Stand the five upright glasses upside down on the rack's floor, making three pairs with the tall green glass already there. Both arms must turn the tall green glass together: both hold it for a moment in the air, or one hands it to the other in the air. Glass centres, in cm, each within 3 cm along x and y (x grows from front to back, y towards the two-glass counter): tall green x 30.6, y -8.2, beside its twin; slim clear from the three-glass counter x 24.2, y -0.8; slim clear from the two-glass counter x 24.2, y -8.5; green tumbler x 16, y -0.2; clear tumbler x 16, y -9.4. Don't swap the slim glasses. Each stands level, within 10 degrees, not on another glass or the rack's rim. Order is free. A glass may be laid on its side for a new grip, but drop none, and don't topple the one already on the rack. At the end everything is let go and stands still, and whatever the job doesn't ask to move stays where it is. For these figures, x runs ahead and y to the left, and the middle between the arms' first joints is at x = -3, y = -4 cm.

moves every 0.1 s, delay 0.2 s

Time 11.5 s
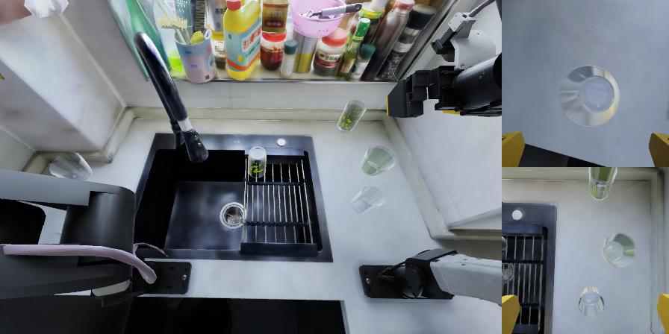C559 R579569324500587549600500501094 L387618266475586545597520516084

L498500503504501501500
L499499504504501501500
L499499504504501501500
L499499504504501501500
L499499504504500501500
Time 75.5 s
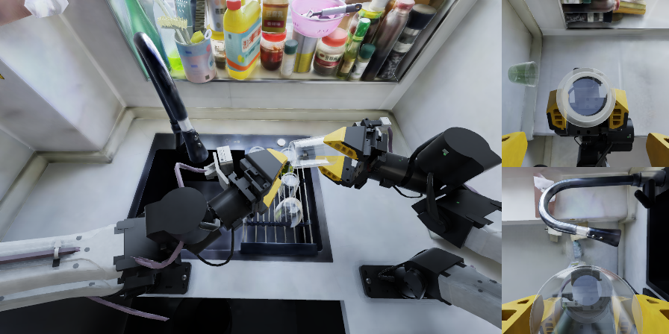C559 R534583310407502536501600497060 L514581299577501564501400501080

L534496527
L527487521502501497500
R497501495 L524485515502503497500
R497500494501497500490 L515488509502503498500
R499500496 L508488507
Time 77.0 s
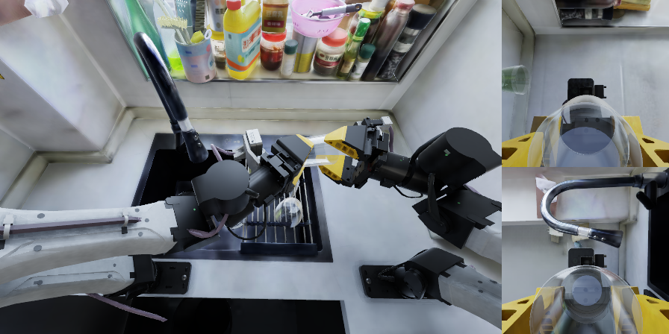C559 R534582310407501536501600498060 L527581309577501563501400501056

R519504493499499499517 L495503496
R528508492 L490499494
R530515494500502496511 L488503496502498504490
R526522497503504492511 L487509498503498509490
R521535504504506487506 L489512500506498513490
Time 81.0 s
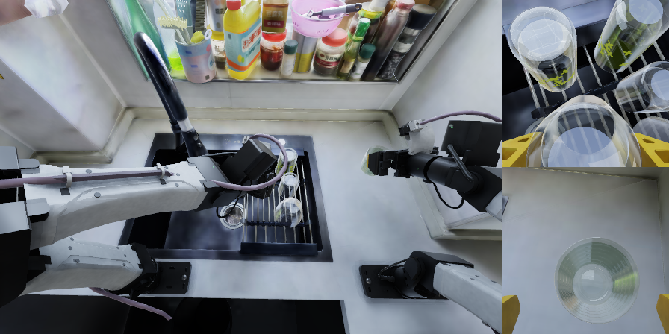C559 R596618330495571570600497509093 L506629320531578554592490462056

R506505497497503499500 L502489507504498498490
R503503498 L502491506503498498490
R502502499 L501493503502499498490
L500496502
L500497500
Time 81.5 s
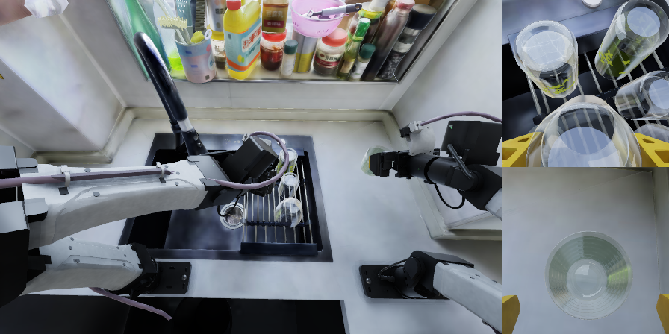C559 R598620329498573568600496507093 L507627322531576557592490463056

L500497500
L500498499
L500498499
hold
hold
hold
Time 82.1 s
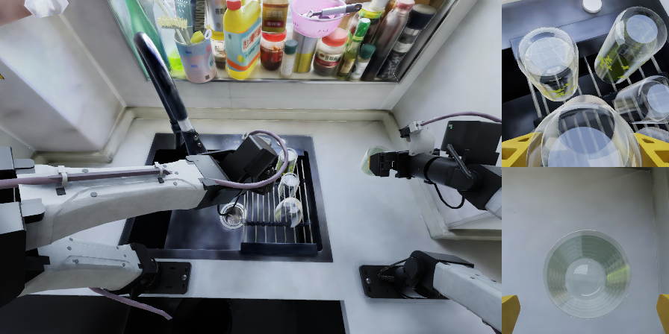C559 R598620329498573568600496507093 L507626322532576557592489463056

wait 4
R500510506494500501500 L501516500497500505490
R500520513489500501500 L502531501494500509490
R499526519485500502500 L504545502491500512490
R498530518484499502500 L504550502490500514490
R497520516488499501500 L504540502491500511490
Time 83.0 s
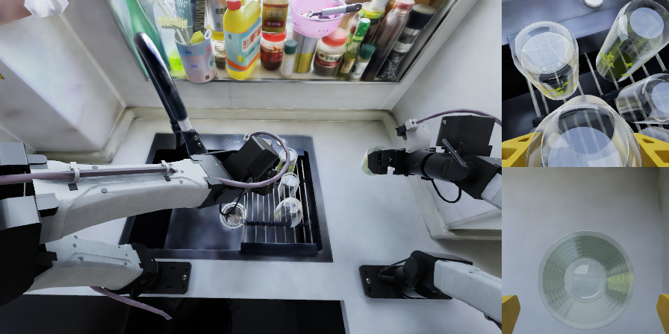C559 R598628333497582557600499506093 L507634322526581553593494464056

R497514512492499500500 L504531502493500509490
R497507507496499500500 L504520502496500506490
R496502504 L503515501497500504490
R496500502 L501511499497500504490
R496500502 L500510499498500503490
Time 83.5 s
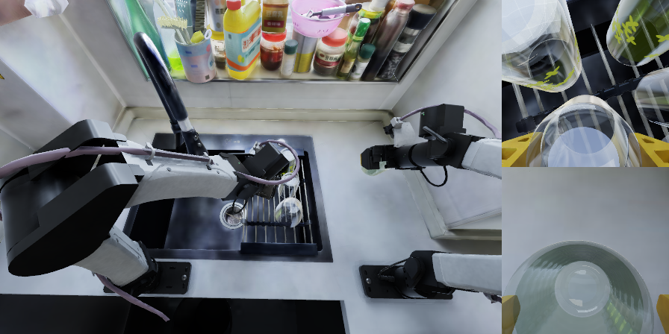C559 R599632336497587549600501505093 L508642323519586548593499464056

R495501501 L500509499498500503490
R495501501 L500510499498500503490
R496500501 L500510499498500503490
R498500501 L500509499498500503490
R499499500501500500475 L499507498499500502514
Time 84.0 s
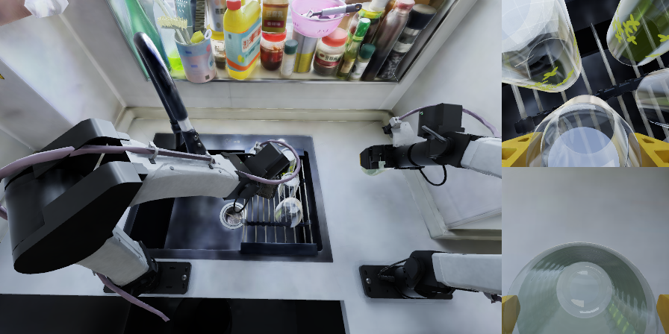C559 R598632337496587549600501506093 L509643323518586547593500464056

R499499500501500500475 L499502499500500501512
R499494500502500499487 L500496500501500499509
R500489500504500499489 L499491500
R492484502508502504489 L499477499504500495500
R484478505511504509489 L500463500507500491500
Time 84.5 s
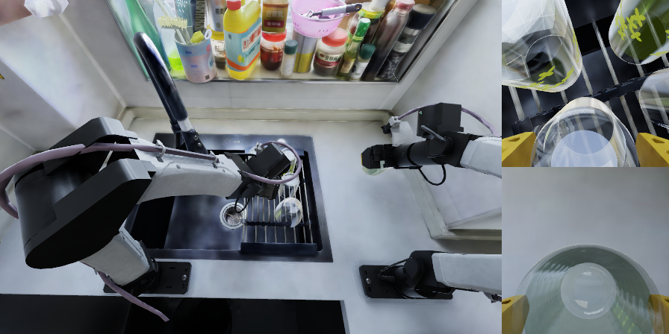C559 R598632337497587549600500507081 L508644323517587547593501464066

R476477506512505514490 L500452499509500488500
R471481504511505519490 L496454497509500489500
R474488501508504518490 L492470494506500493500
R469486500508504521490 L494476492505499491524
R464483500508504524490 L496476490505498488524
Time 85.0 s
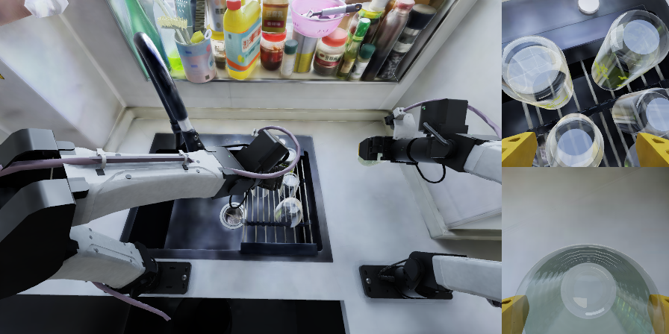C559 R591624341489578562599514501081 L511624325531576557593489464072

R458479498508503527490 L500475487504496484512
R457478496507502529490 L504476484503495482500
R458478492505501531490 L505482482501494480500
R459478490503500531490 L504487481499493480500
R459478486501498531490 L503489480497493479500
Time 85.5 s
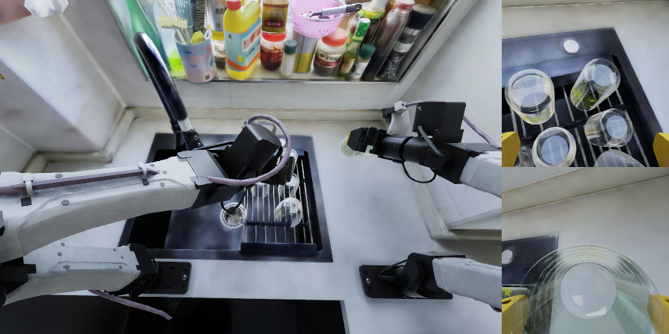C559 R577617343472565571592539501081 L514611323544562565590471467090

R459477484501497531490 L503490480496493478500
R460476481499495531490 L502491480495494477500
R462476479498494530490 L501492480494494476500
R463476476497493529490 L500493479493495477500
R464476474496492528490 L499493478492496477500
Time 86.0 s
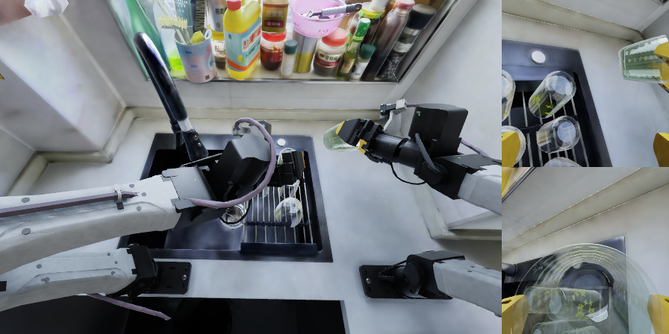C559 R562608340450548572573569505081 L518601318557545568577442474090

R466476471494490528490 L498493478492496477500
R467476470494489527490 L497493478491497477500
R469477466493488526490 L495493478490498477500
R470478464492486525490 L494493479490499477500
R473478462490485524490 L494493479490500477500
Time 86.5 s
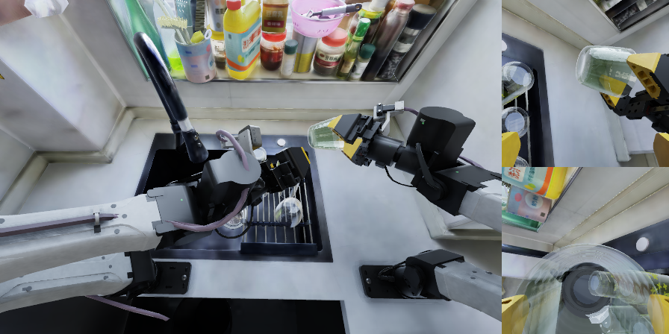C559 R547597331428528564543590509081 L519591310568527568550415483090

R475479461490485523490 L493495479490501478500
R483486470492488516490 L494502484492501486500
R486489472492489514490 L493503485492501488500
R488490474493489512490 L494503486493502489500
R489489472494489512490 L494502486493502488500
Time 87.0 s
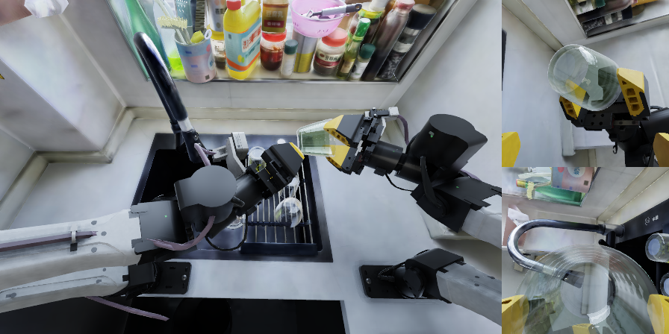C559 R539589322416514552520598505081 L518584305574513566525404491090

R492492477496491509490 L495505489495502492500
R492490473494490510490 L494504487493502489500
R490487468493487512490 L492500484492503485500
R492489473495489510490 L493502486493503488500
R496495482496492506490 L495509491495502495500
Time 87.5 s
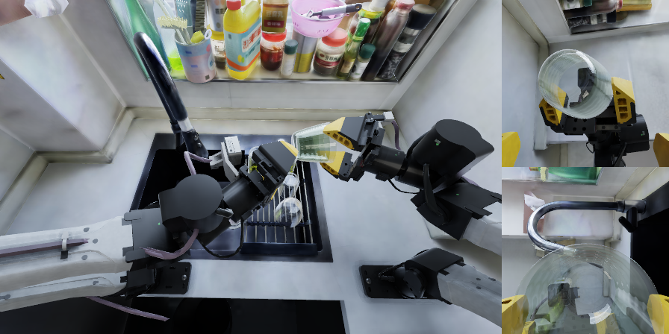C559 R535584314410506542507600500081 L517579301576503565507400497090

R499503490497496503490 L497515495497502500500
R500503492499498502490 L498516495498502502500
R501504493 L498515495499502503500
R501503494 L498514495499502503500
R501501495 L499511496
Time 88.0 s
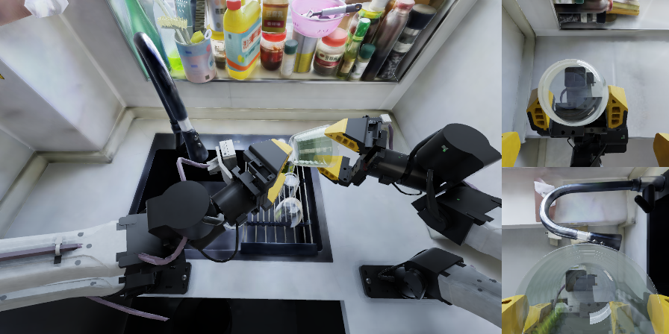C559 R533583311407503538502600496081 L516579300576501565500400501090

R500499497 L500506497
R500499498 L500503498
L500501498
hold
L501502499
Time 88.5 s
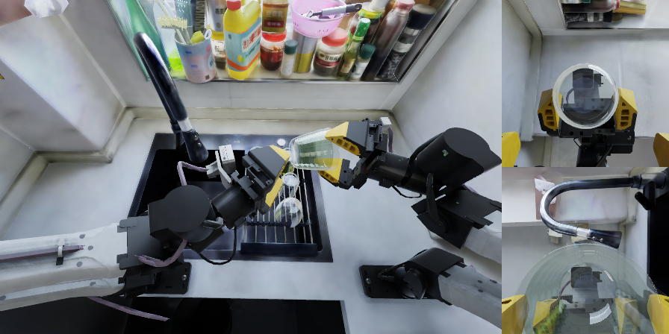C559 R533583310407502537501600497081 L515581300577502564502400501090

L501502499
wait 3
L512502510
L523503520
L530501526
L532494529
L525484523502500496500
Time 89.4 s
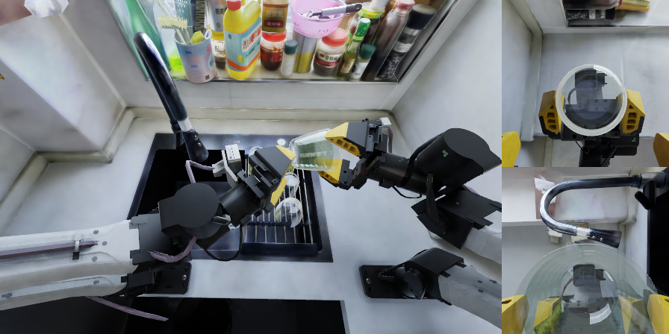C559 R533583310407502537501600497081 L521586303577506563506400503090

L519482519502500496500
L511486512502500497500
L507486509502499497500
L504487507502499497500
L503488507502499497500
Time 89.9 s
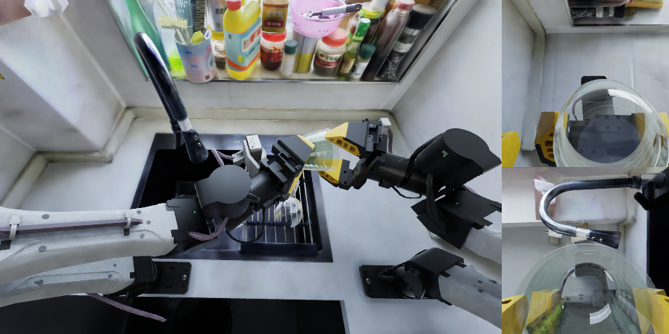C559 R534583310407502537501600497081 L527585308578505563505400503090

L503488507502499497500
L503488507502499497500
R501500500 L502489506502499498460
R502500500 L501492503501499499460
R502499500 L500497502501499500479
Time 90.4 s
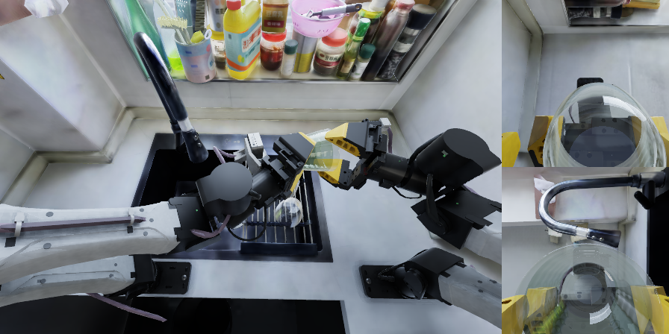C559 R533583310407502536501600497081 L528583309578503563502400502071

R502499499 L500501501500499501487
R505499498500500500515 L499501501500499501487
R508499497500499500515 L498501500500499501487
R518500493500499500510 L494502497
R528504490 L490501495
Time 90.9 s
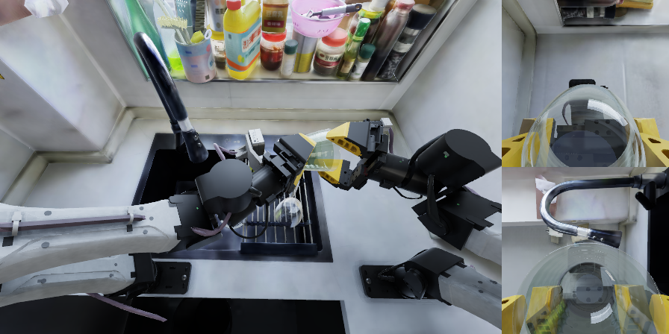C559 R535582309407501536500600499094 L529582309578502562502400501062

R537504487 L487505493503499506490
R540504485 L485511491506500512490
R527508488497497499500 L487510492506501510490
R511512491495495498500 L488507491509503512490
R502513495494496499500 L488508489510504515490
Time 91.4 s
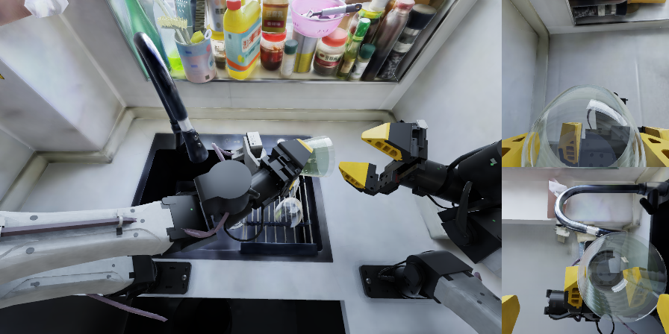C559 R548579305408498539499600504094 L526586308578510562514401499062

R502510499496499499500 L486513488511506519490
R503509502497501499500 L486514487512507520490
R503509503497501499500 L486515488513508520490
R502509503497501499500 L485516489513508520490
R502507503 L484518491512508521490
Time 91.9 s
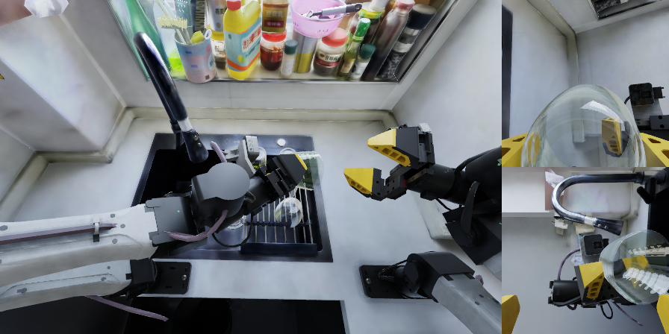C559 R548580303406500535500600501094 L522593305577525559540409487062

R501505502 L483519492512508521490
R501503502 L483519493512508521490
R500502501 L483518494512509521490
L483519495512509522490
L484519496512509521490
